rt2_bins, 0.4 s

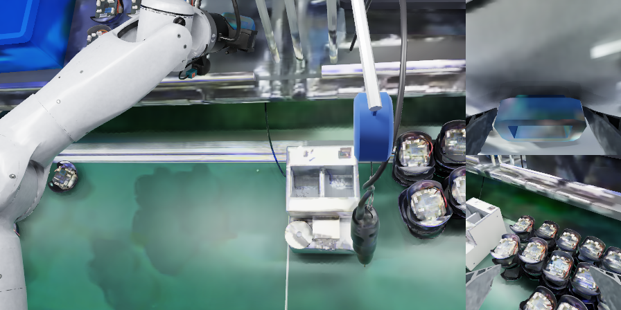R 256 -506 301, 73 39 -56, 48 -88 2, 82. L 655 3 241, 53 -21 -82, 35 94 -1, 82. Camera 159 -199 966, 30 24 -92, 7 -97 -23

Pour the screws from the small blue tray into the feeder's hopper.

0 128 128 128 128 128 128 2 128 129 129 129 128 128 0
